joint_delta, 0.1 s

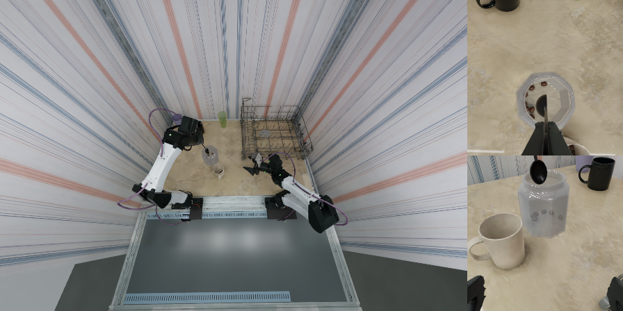R joints 26 53 18 15 -37 -12, 220 -87 178, 42 86 -28, 90 -44 -1, 80. L joints -23 77 92 -69 -9 -28, 307 204 316, 60 -6 -80, 10 -98 15, 3. Camera -167 -2 954, 49 0 -87, -1 -100 -1

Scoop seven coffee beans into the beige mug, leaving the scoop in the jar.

R500500500500500500501 L549507399608588533497
